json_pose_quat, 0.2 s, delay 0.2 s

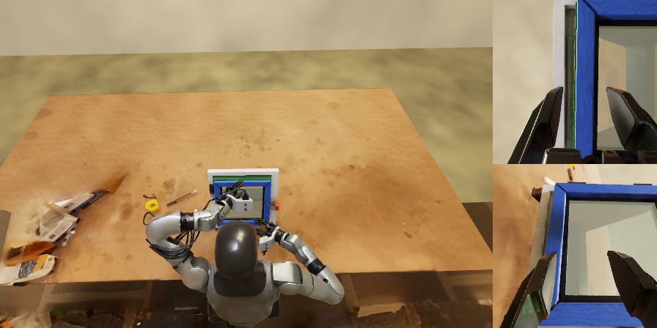R 210 -53 126, 50 81 -31, 49 2 87, 49. L 310 4 265, 76 -47 -45, -51 0 -86, 44. Camera -81 -14 1034, 55 0 -84, 0 -100 0
{"right": {"position": [0.210, -0.053, 0.126], "rotation": [0.041, 0.380, 0.715, 0.586], "gripper": 0.049}, "left": {"position": [0.310, 0.004, 0.265], "rotation": [0.189, -0.509, 0.682, -0.490], "gripper": 0.044}}

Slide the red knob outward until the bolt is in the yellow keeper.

{"right": {"position": [0.243, -0.140, 0.180], "rotation": [0.045, 0.384, 0.707, 0.592], "gripper": 0.050}, "left": {"rotation": [0.189, -0.510, 0.682, -0.489], "gripper": 0.045}}
